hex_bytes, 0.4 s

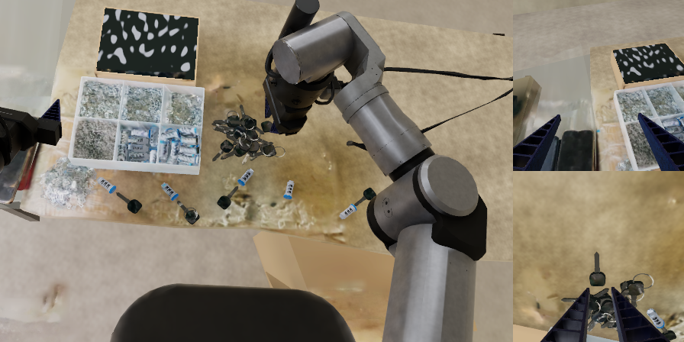R 162 827 322, 0 100 -1, 29 -1 -96, 30. L -268 710 297, 13 55 83, 99 2 -17, 103. Camera 857, 15 96 25, 99 -16 0

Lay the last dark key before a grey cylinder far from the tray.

8057F88548058077FDB8B800800800800800800000
